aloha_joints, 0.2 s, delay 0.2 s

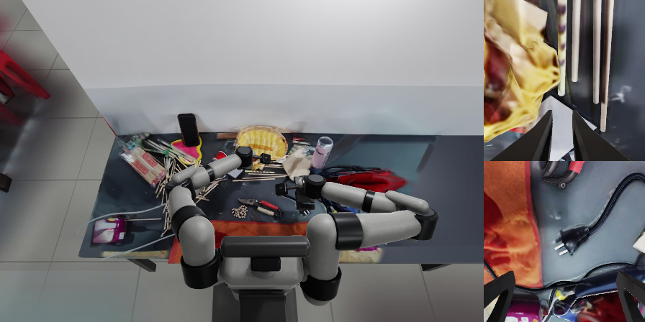R joints -53 72 -75 -141 -7 59 -58, 296 -182 142, -2 -1 -100, 100 -2 -2, 89. L joints -49 18 -67 -82 -20 49 -64, 494 38 52, 6 1 -100, -100 7 -6, 17. Camera -145 35 1221, 50 1 -87, -1 -100 -2
[-0.857, 0.314, -1.164, -1.425, -0.353, 0.858, -1.124, 0.19, -0.928, 1.262, -1.311, -2.465, -0.125, 1.029, -1.010, 0.99]

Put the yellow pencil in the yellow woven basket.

[-0.848, 0.299, -1.156, -1.394, -0.360, 0.841, -1.126, 0.18, -0.928, 1.262, -1.311, -2.465, -0.125, 1.029, -1.010, 0.99]
